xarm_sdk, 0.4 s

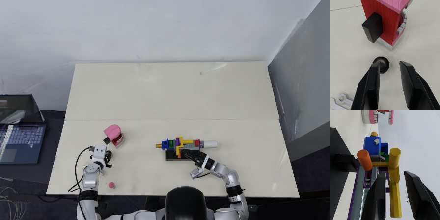R 286 -27 139, 50 86 -8, 0 9 100, 22. L 296 333 99, 71 -16 -69, -21 -98 1, 24. Camera -9 57 1138, 45 0 -89, -2 -100 -1
right.set_servo_cartesian([285.7, -26.9, 139.5, 94.4, 2.7, 150.1])
right.set_gripper_position(226)
left.set_servo_cartesian([296.1, 333.0, 99.3, 179.6, -46.3, -12.0])
left.set_gripper_position(245)

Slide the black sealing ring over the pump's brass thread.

right.set_servo_cartesian([285.7, -26.9, 139.4, 94.5, 2.7, 150.1])
right.set_gripper_position(221)
left.set_servo_cartesian([286.7, 353.1, 76.4, 180.0, -45.5, -12.9])
left.set_gripper_position(239)
